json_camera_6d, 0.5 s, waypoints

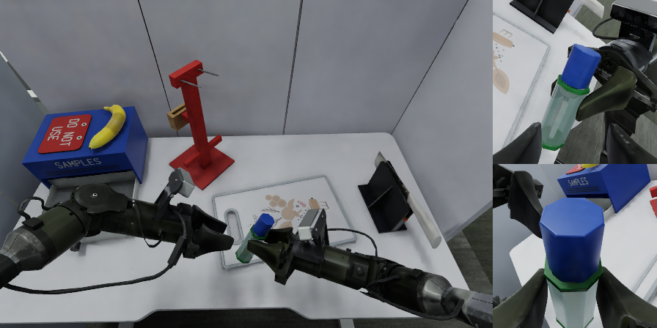R 21 148 525, -90 -18 40, 44 -32 84, 33. L -42 128 489, 87 29 41, 32 30 -90, 47. Camera 699, -2 -63 -78
{"right": {"position": [0.021, 0.148, 0.525], "rotation": [0.019, -0.929, -0.370, 0.440, -0.324, 0.837], "gripper": 0.033}, "left": {"position": [-0.042, 0.128, 0.489], "rotation": [0.381, -0.909, -0.169, 0.324, 0.302, -0.896], "gripper": 0.047}}

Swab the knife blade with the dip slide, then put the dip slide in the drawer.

{"right": {"position": [0.003, 0.221, 0.575], "rotation": [-0.366, -0.707, -0.605, 0.253, -0.701, 0.667], "gripper": 0.000}, "left": {"position": [-0.049, 0.143, 0.502], "rotation": [0.218, -0.928, 0.302, 0.461, -0.175, -0.870], "gripper": 0.048}}
